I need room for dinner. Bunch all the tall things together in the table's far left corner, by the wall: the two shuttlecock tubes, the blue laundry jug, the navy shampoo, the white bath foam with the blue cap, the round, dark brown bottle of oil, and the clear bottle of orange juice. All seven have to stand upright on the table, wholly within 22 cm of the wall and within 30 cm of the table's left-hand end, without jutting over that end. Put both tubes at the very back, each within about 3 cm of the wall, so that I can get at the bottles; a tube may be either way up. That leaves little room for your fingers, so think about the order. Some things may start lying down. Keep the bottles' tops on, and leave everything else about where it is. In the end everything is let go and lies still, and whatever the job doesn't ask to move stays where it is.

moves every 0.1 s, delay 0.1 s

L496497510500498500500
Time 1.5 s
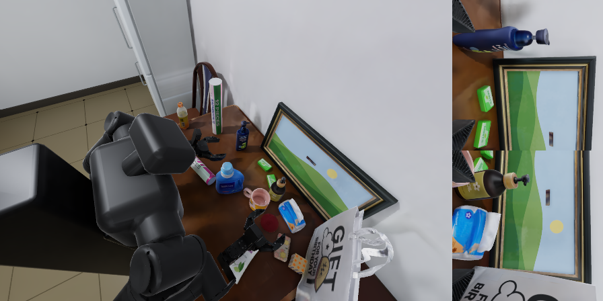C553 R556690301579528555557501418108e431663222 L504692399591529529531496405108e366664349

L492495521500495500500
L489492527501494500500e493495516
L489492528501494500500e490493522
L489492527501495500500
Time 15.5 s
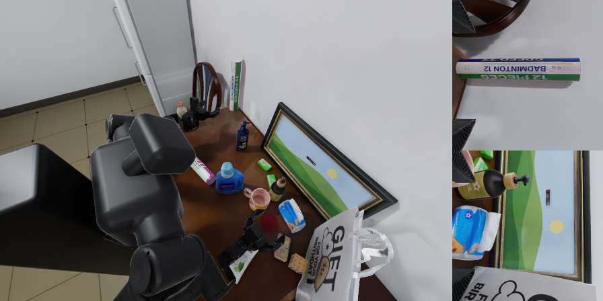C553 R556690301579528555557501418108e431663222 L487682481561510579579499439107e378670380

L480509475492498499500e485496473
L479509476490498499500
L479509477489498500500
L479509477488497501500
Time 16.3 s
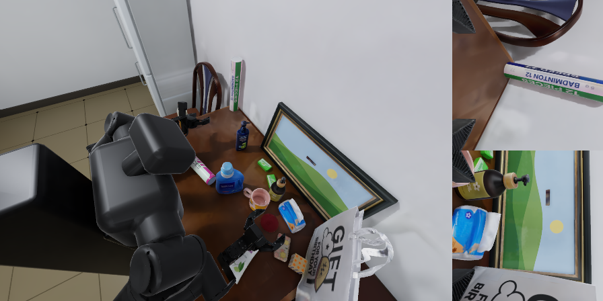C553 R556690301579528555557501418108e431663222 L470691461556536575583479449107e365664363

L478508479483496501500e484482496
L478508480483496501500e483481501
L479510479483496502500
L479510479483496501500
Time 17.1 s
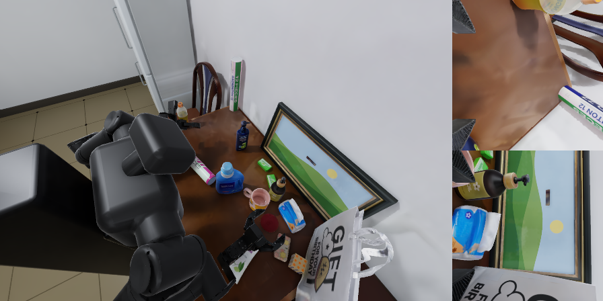C553 R556690301579528555557501418108e431663222 L455699442547571552588459477107e356653361

L482510480482494501500
L484510481482493500500
L485511480482493500500
L487511479482493499500
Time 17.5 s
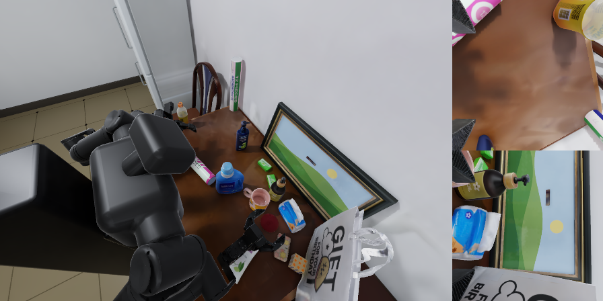C553 R556690301579528555557501418108e431663222 L449703433544582537589455494107e354649361

L487510480483492499500
L488510480483491500500
L490510479482491499500e495491500
L493510479482491499500e495492500
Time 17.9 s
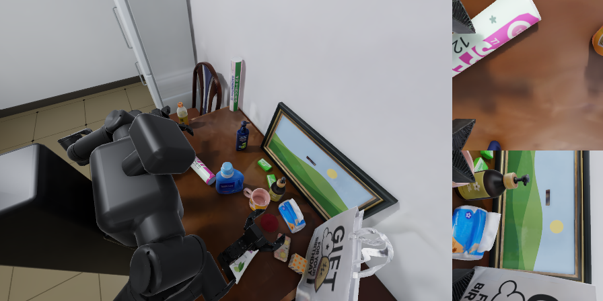C553 R556690301579528555557501418108e431663222 L445706424542589519588455515107e352647360

L492511479483491500500
L495509479483490499500
L495509479483490498500
L497506488490494499500e496492501
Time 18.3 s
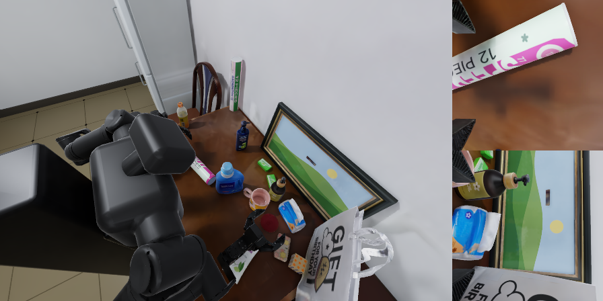C553 R556690301579528555557501418108e431663222 L443710414543590500583461540107e351645359

L498506490491494500500e495490504
L499505487490494500500
L500505486490494499500
L500503492494496499500
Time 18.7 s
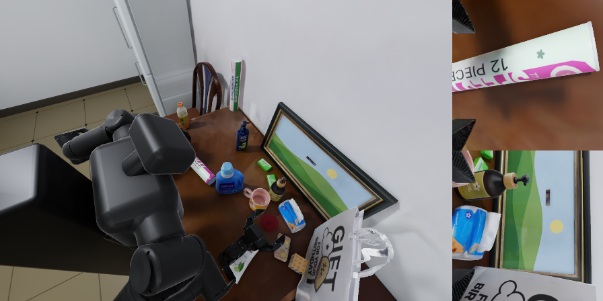C553 R556690301579528555557501418108e431663222 L442712409544589491578467552107e350643359

L500503494495496500500e498495501
L501503494495496500500e498495502
L500503492495496499500
L501502492494496499500
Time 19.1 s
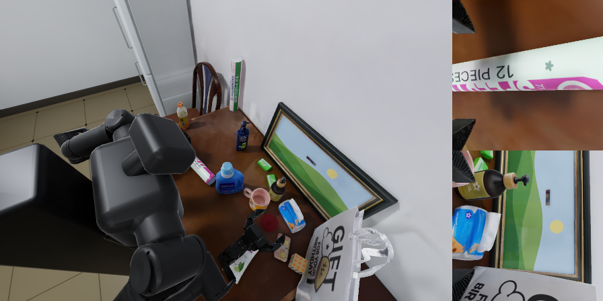C553 R556690301579528555557501418108e431663222 L442713406546588486575470559107e350643359

L500503492494496500500
L501502495496497500500
L501501498
hold
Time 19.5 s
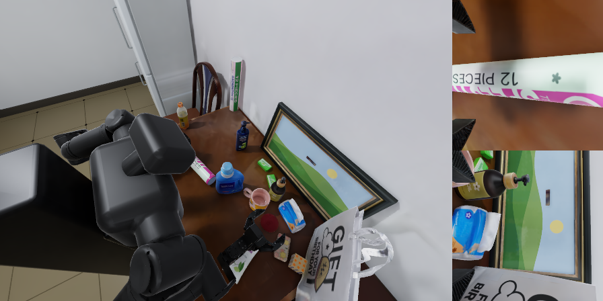C553 R556690301579528555557501418108e431663222 L443714403546587483572474564107e350643358

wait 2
L506510500
L512520499
L515525497
L515525496
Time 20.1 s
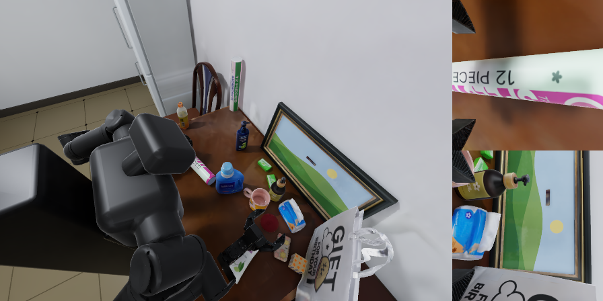C553 R556690301579528555557501418108e431663222 L446719403547587483572474565107e352646360

L515526495
L515526495
L513523495
L512521496
